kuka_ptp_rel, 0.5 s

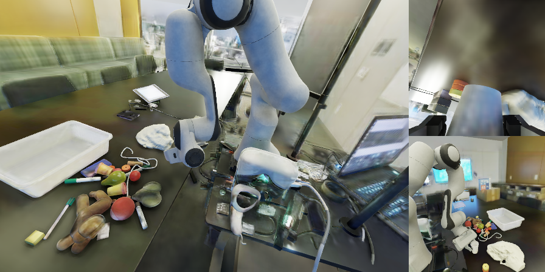R joints 30 38 -3 -149 -96 121 38, 319 6 77, 42 -76 -50, 78 58 -23, 51. Camera 99 640 587, 16 -83 -54, -95 -28 14

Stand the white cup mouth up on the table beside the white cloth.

PTP_REL {A1 0.10, A2 3.30, A3 -0.09, A4 2.21, A5 -0.55, A6 0.39, A7 1.09}
GRIP(48.5)
